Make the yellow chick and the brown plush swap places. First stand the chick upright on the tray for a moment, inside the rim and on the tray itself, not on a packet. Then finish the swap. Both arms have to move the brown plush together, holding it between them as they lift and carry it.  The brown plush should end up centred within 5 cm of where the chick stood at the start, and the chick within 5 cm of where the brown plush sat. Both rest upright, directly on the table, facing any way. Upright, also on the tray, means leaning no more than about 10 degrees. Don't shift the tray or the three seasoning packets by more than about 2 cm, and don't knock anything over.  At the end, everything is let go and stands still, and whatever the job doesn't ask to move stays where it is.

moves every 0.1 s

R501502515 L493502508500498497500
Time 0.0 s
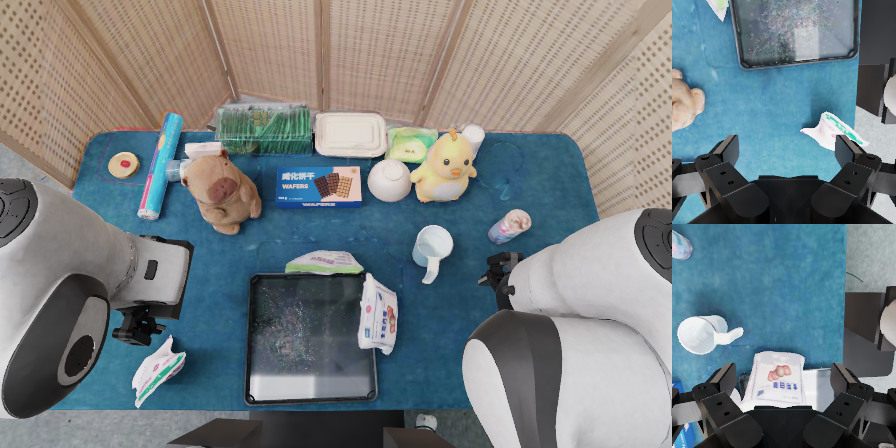C570 R558641262499600499496499400085e553556145 L433643267497600499495498400085e428556150

R503504529499499500500 L485503516501497495500
R503505532 L484504517501497494500
R504509541497498500500 L480506521500497493500
R505511547496497500500 L479508525500496492500
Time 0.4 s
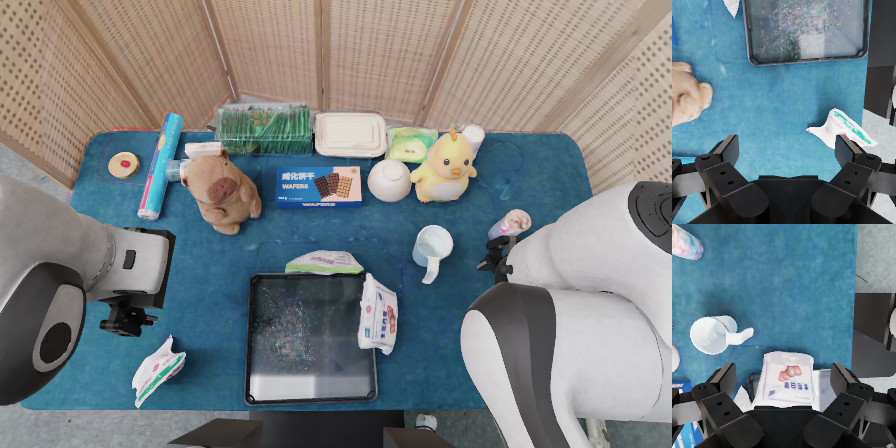C570 R558641269499600499496499400085e554553152 L428643271502600501498501400085e427555153

R506512553496496500500 L478509528500496490500
R505510543496497500500 L484508523499497492500
R506511545496497500500 L483508524499497492500
R506510547497497500500 L482508527500496491500
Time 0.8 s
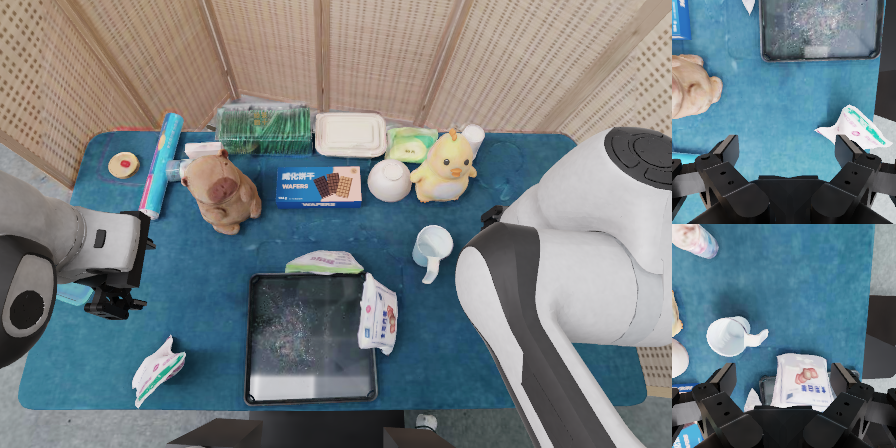C570 R559643280499600496498496400085e554549167 L422645277509600502502502400085e426552159

R507510552497497500500 L479508531500496490500
R506509542497497500500 L482508525500497492500
R506510545497497499500 L481509526500497492500
R506511547497497499500 L480509527500496491500
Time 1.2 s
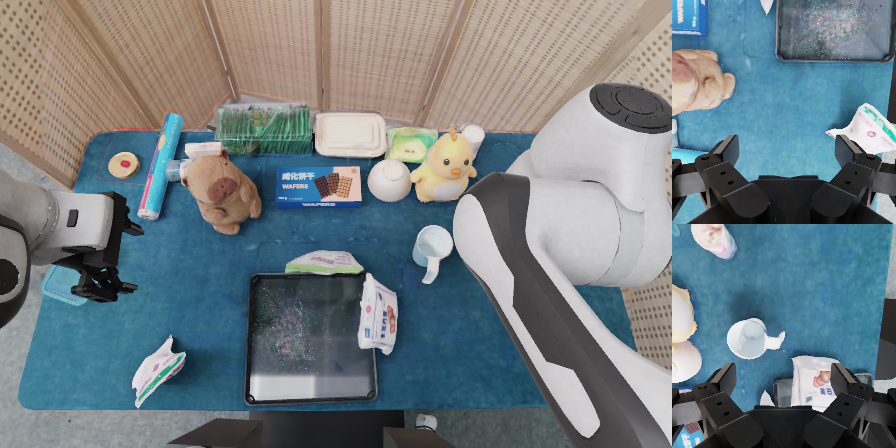C570 R560645292499600494499494400085e555548180 L417646283516599504507503400085e424550167

R506511552497496499500 L478509530500496490500
R505510542497496499500 L481508525500497492500
R506510543497496499500 L480509527500497492500
R506510545496497499500 L480509529500496491500
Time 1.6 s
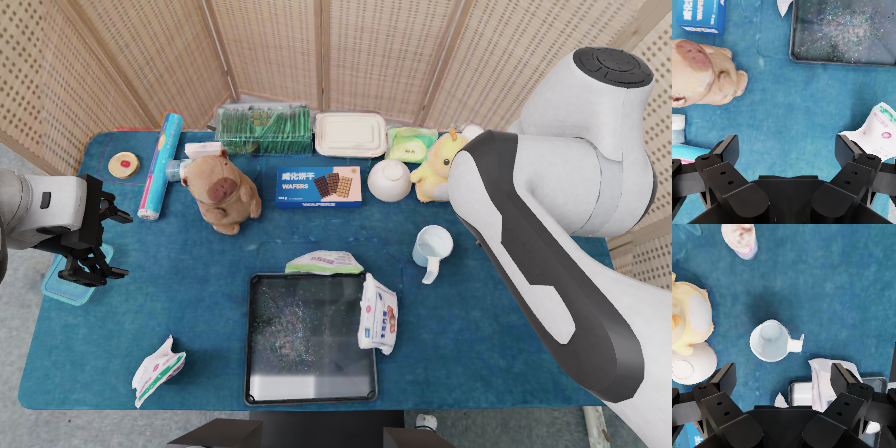C570 R561647304499600493502493400085e555549193 L411647289524597505511503401085e423549175

R507510549496497499500 L477509532501496490500
R506508539496497499500 L481509526501497492500
R507509540495497499500 L480509527500497492500
R507509542495496499500 L479509528500497492500
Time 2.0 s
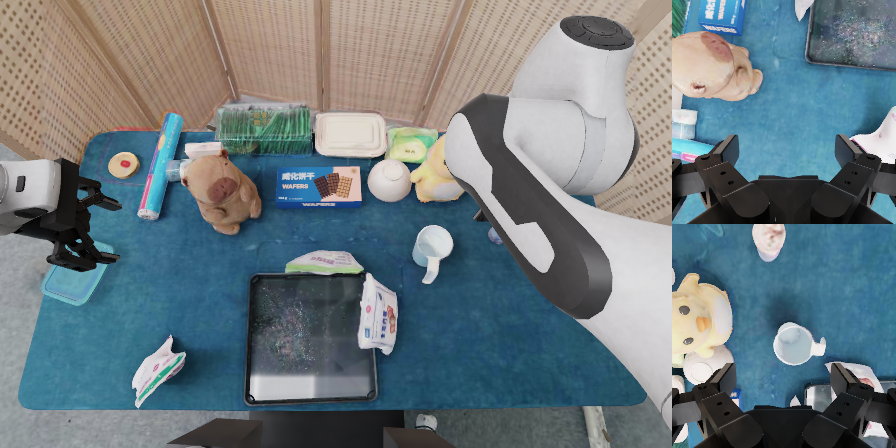C570 R562648314500600493503493400085e555552204 L405648295530595508516503401085e422548183

R507509547495496499500 L477509531500496491500
R506508538495497499500 L481508524500497492500
R507509540495497499500 L481509524499497492500
R507510542494497499500 L480509526499497491500
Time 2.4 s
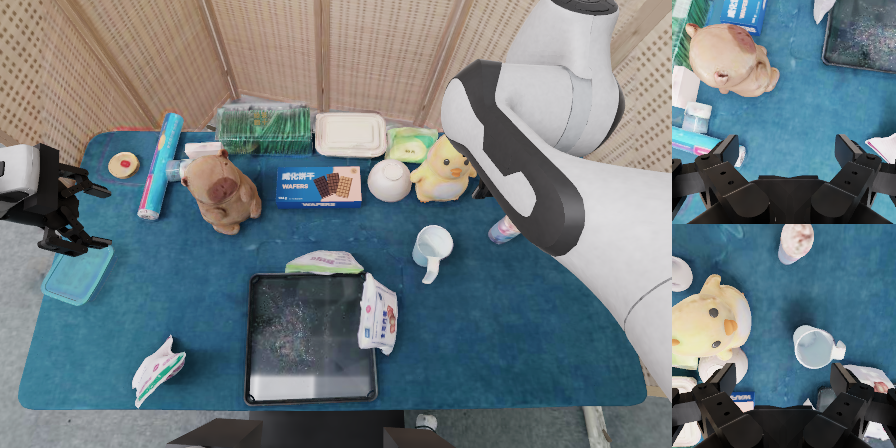C570 R563650327500600490505490401085e556557217 L399650303537592512521504402085e421549193

R508510548495496499500 L477508529500497489500
R507509539495497499500 L481508523500498491500
R507511541495497499500 L479509524499498492500
R507513542495497499500 L480509525499498491500
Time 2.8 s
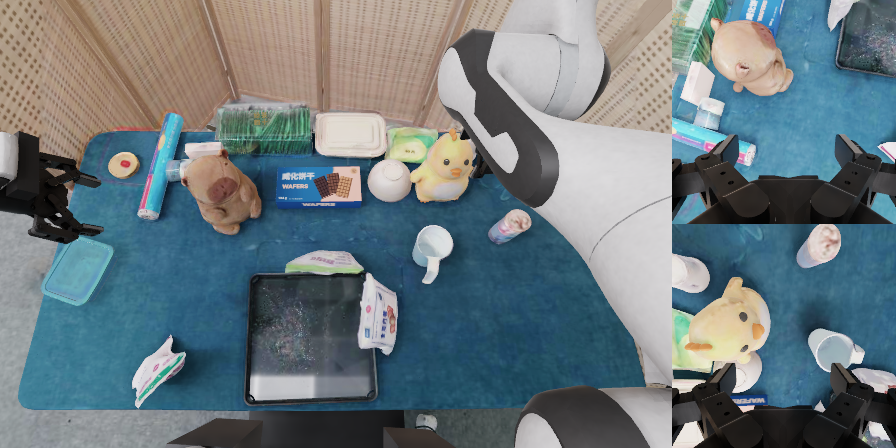C570 R564652338500599488507488401085e556564228 L393651309543589514526503403085e420551202

R507513543495496499500 L479508527500497491500
R507512539496497499500 L481508525500498492500
R506513535496497499500 L483508522500499493500
R506512529497497499500 L486507518500499493500
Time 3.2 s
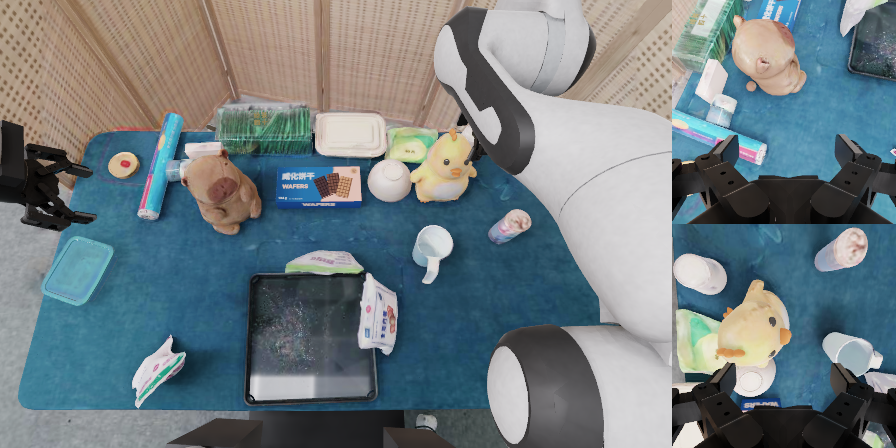C570 R564655348501599486508486401085e557573238 L387653315548586516529502404085e418553211

R505511525497497500500 L489505516500499494500
R505510520497498500500 L490505514500499494500
R504508517497498500500 L492504512500500495500
R503507514497498500500 L493504510500500495500
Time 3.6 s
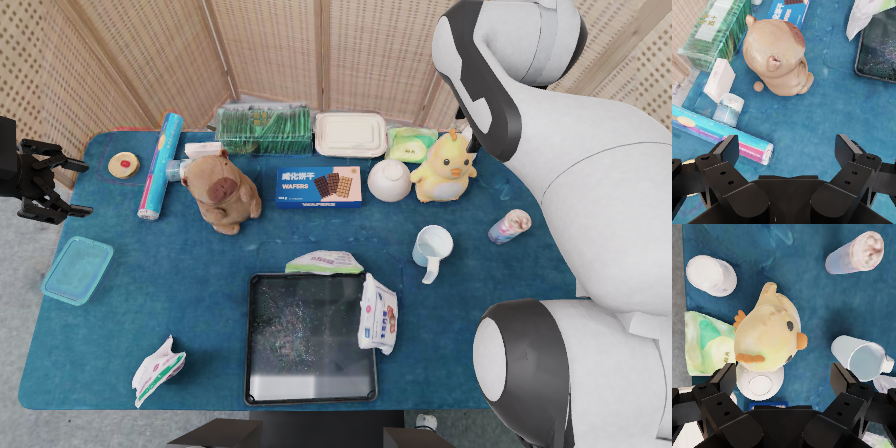C570 R565657353501599485509485402085e557580244 L385653318551584518531501405085e417555216

R503507513497498500500 L494504509500500495500
R502507512498498500500 L494504509500500495500
R502507511 L494504508500500496500
R502506508 L495504507500501496500
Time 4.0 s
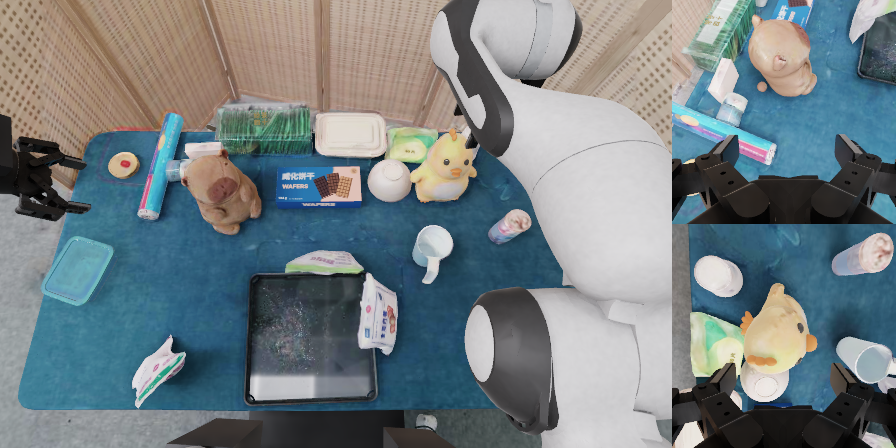C570 R565659357501599485510485402085e557584247 L383654320552583518532501405085e416556218

R502505505 L497503506500501497500
R502504503 L498503504500501497500
R502503501 L499502504
R502502500 L500502503500501497500
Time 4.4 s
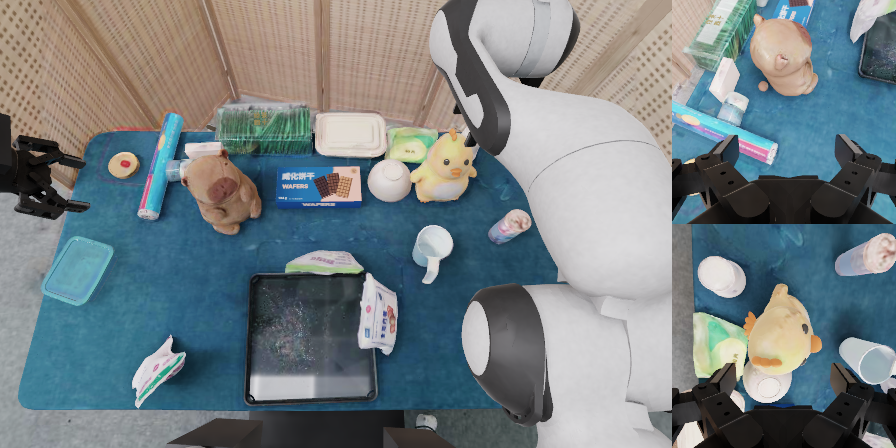C570 R565659358501599484510484402085e557586248 L383654320553583518532500405085e416557219

R502502499497498500500 L500502503500501497500
R502502500 L499503502
R501502501 L499503502
R501502502
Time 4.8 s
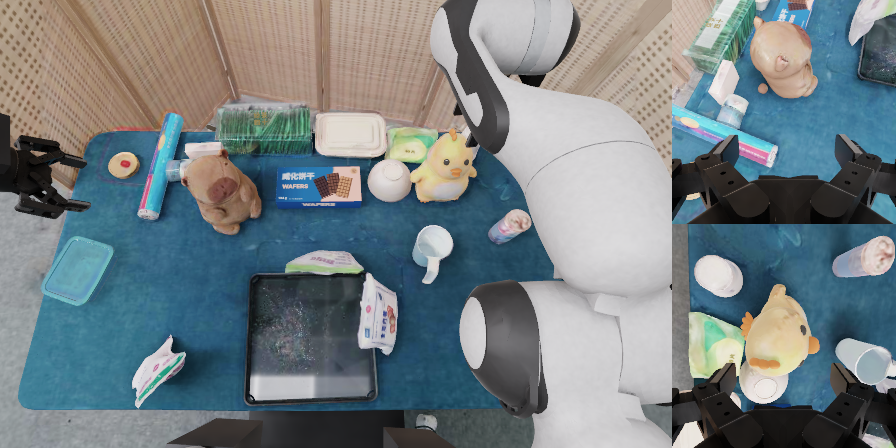C570 R566659357501598482511482402085e557588250 L383655321554582518531500405085e415558221

hold
hold
L500498499
hold
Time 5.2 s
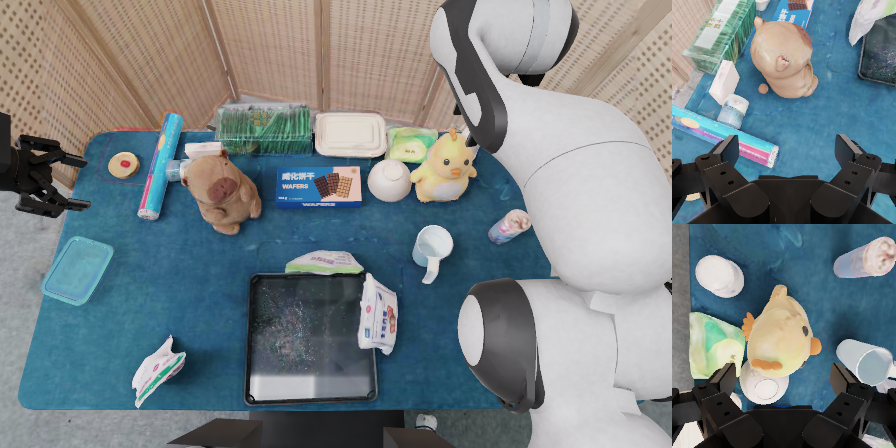C570 R566660358501598482512482402085e557589250 L382655321555582517531499405085e415558221

hold
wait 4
R499513499498500499500
R498524500496500499500
R497529501496500499500
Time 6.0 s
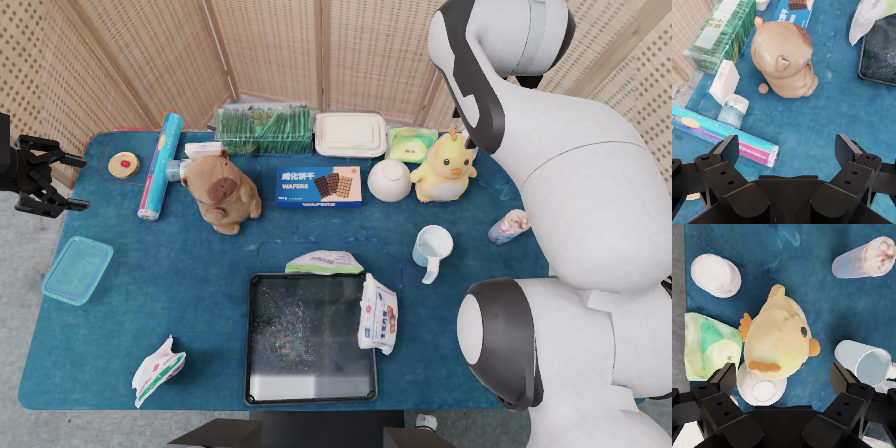C570 R566663357502598480512480403085e557591251 L382655321555582517531499405085e415558221

R497531502496500499500
R498527503496500499500
R498522504497500499500
R499516504
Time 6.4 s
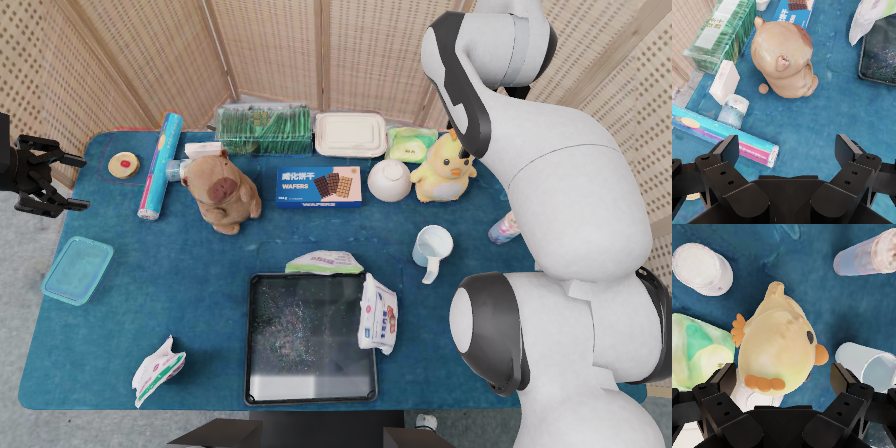C570 R565671357502597476512476404085e557596254 L382655321555582517531500405085e415558221

R499513504499500499500
R498510503e498513506
R498510503
R498509503499500499500 L501501499
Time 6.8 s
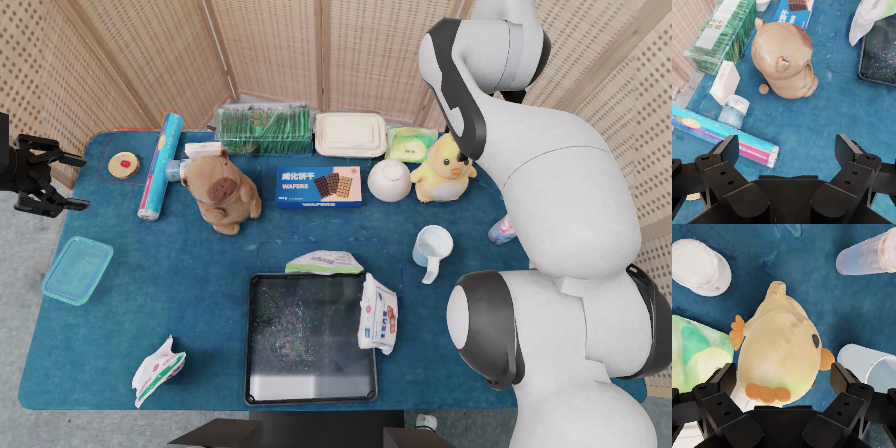C570 R565674356502597474512474404085e557598255 L382654321555582518531500405085e415558221

R498509503 L501501499
R498509503 L501501499
R498507503
R498504503
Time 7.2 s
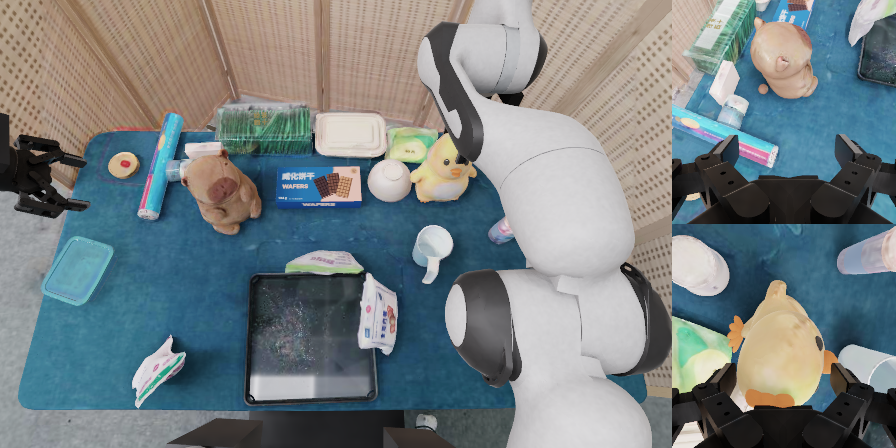C570 R565676356502596473512473404085e557599255 L382654321555582517531500405085e415558221

R498502504501500499460
R498502504501500499460
R499502503501500499460
R499503502501500499460
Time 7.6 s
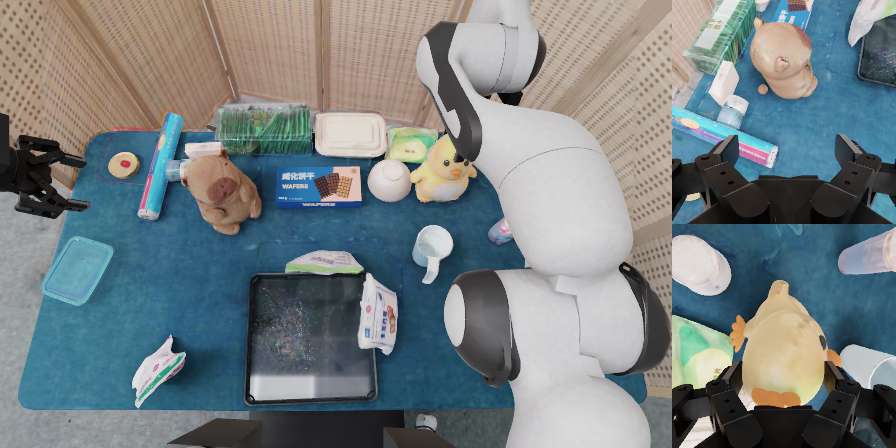C570 R565676357502596474513474404070e557600255 L383654321555582517531500405085e415558221

R500503502501501499460
R500503502501501499460
R500504502501501499460
R500504502
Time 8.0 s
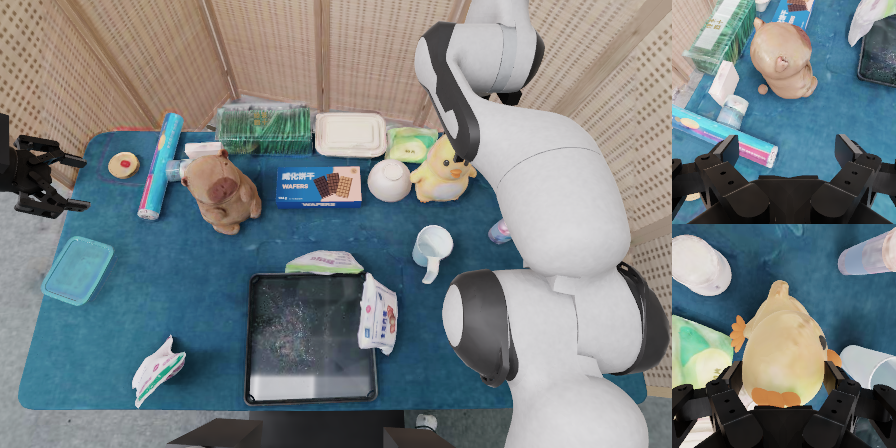C570 R565676357503596474513474404070e557600255 L383654321555582517531500405085e415558221

R500503502
R500503502
R500503502
R500503502
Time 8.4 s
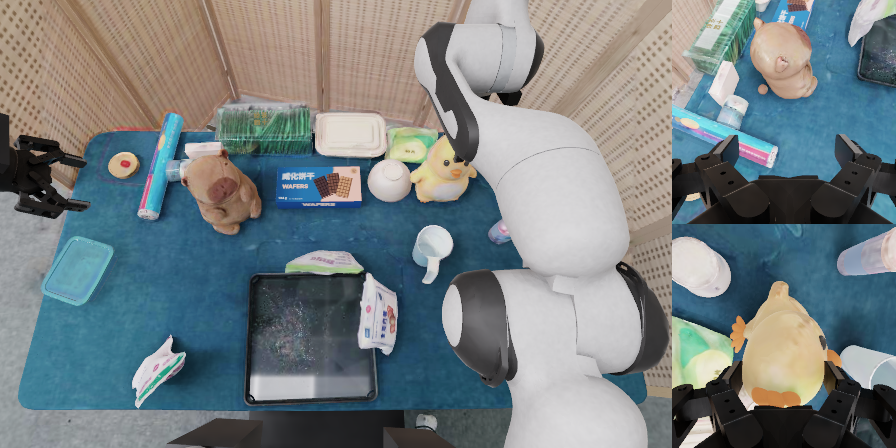C570 R565676357504596474512474404070e557599255 L383654321555582518531500405085e415558221

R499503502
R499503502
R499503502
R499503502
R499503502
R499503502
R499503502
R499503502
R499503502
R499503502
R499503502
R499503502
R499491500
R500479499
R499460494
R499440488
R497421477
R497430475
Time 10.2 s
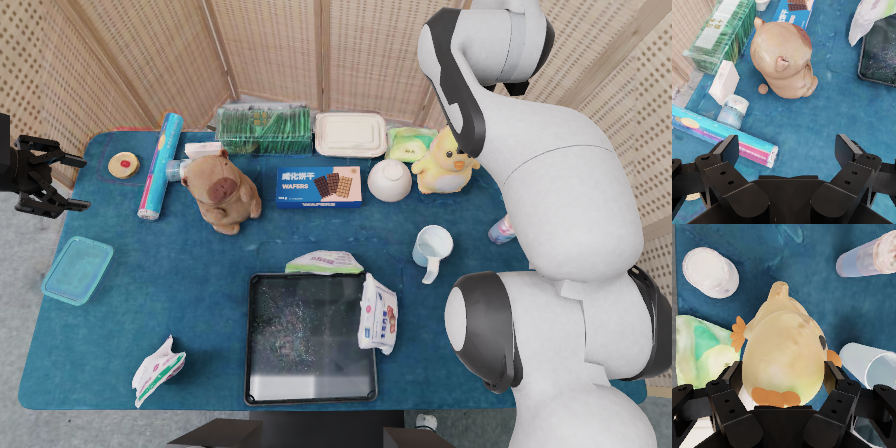C570 R565669358504597477511477403070e557597254 L383654321555582517531500405085e415558221

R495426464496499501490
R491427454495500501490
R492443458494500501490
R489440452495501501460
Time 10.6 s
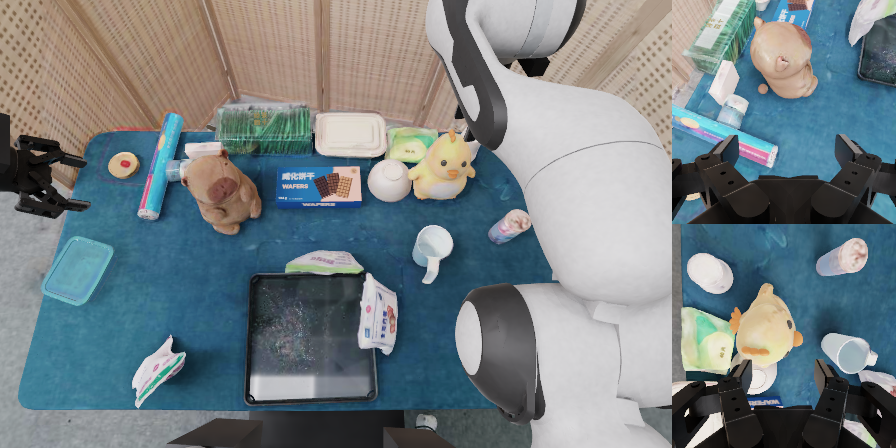C570 R563652354504598479511478403057e556587249 L383654321555582517531500405085e415558221

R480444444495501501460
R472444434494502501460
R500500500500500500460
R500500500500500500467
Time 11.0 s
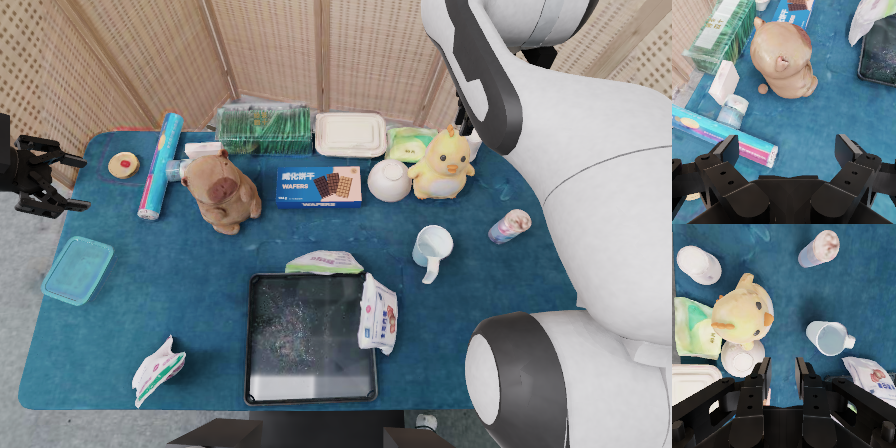C570 R558640347504598479509479403019e554577241 L383654321555582517531500405085e415558221

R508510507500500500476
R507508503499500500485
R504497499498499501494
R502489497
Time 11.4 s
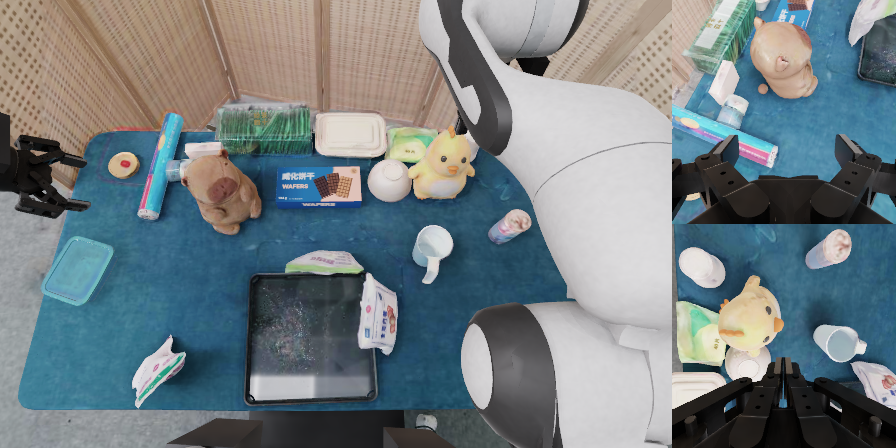C570 R559646349504598480509479403001e554579243 L383654321555582517531500405085e415558221

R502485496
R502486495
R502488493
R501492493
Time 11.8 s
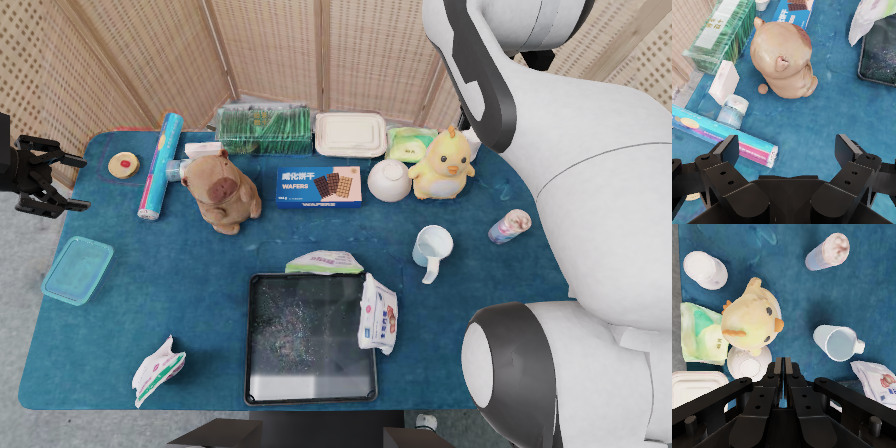C570 R560643349504598480509479403001e554579243 L383654321555582517531500405085e415558221

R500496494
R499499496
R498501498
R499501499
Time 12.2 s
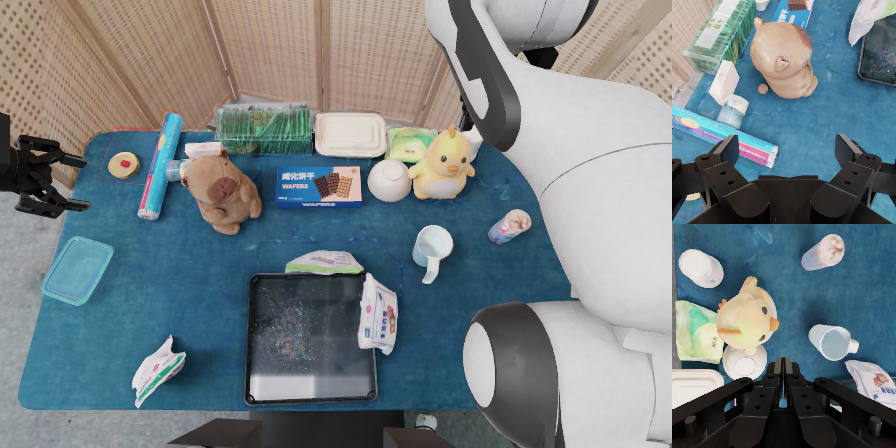C570 R560642348504598478510478403001e554579243 L383654321555582517531500405085e415558221

hold
hold
hold
R501508504501501500540
R503515508501501500540
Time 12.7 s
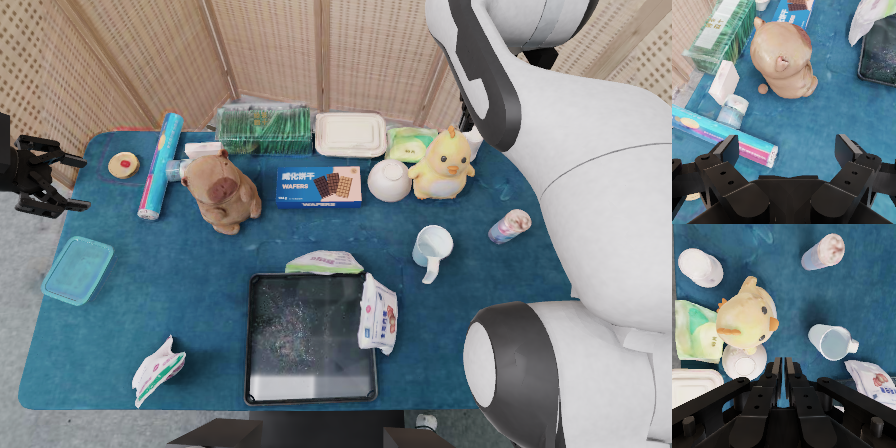C570 R560642348503597478510478403009e555580244 L383654321555582517531500405085e415558221

R505523514502502500540
R506529519503502500540
R507533525504502501540
R506532526505502501540
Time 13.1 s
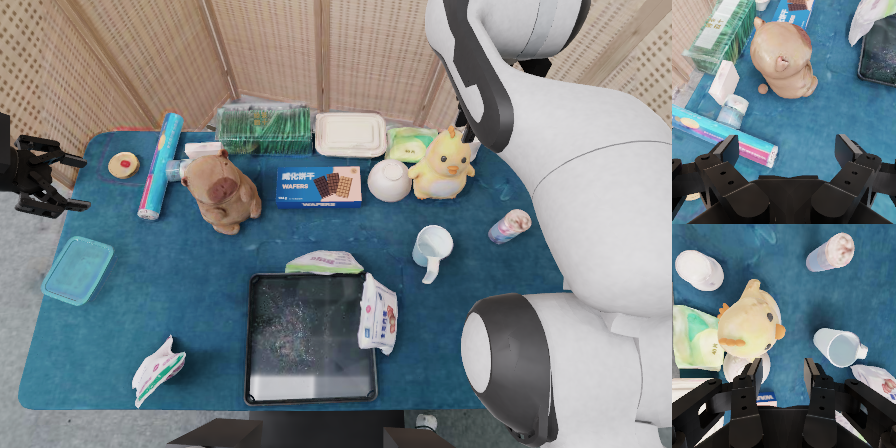C570 R562650351503597478509477403043e555583246 L383654321555582517531500405085e415558221

R504525524505502501540
R502521522505502501538
R501516521505502501529
R500513520504502502521
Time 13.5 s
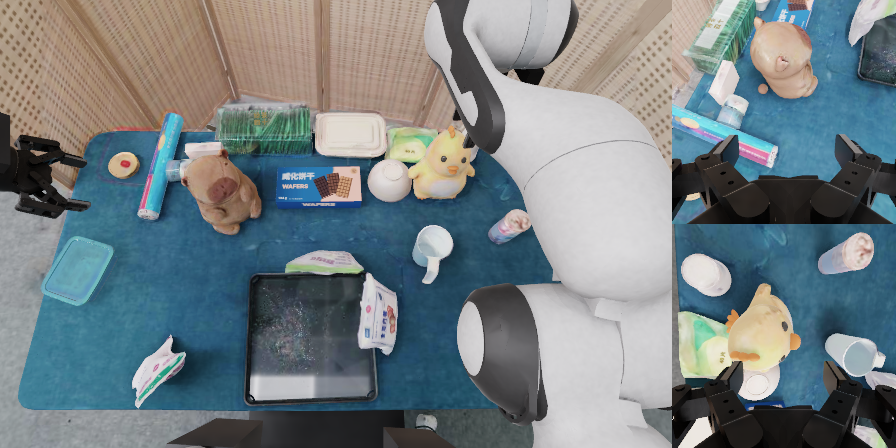C570 R564656354503598479508479403072e556587249 L383654321555582517531500405085e415558221

R499512518504502502512
R499511517504502502500
R499511516504502501500
R499510516504502501500
